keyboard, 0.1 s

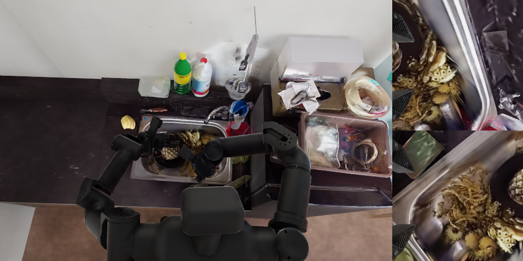R 65 1218 266, 12 99 12, 62 -16 77, 75. L -109 1305 461, 56 76 33, 74 -29 -60, 71. Camera 1329, 1 93 37, 100 -1 0

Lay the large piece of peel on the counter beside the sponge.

L> d7 f7 w2 q1 x1
